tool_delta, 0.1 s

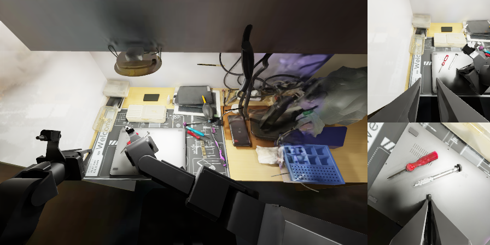R -163 555 181, -20 94 28, 82 1 57, 6. L -310 422 135, 1 70 72, 100 0 -1, 30. Base. Camera 594, 0 87 50, 100 -1 0

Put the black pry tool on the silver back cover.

R498501503500500500494 L500500500 B500500500
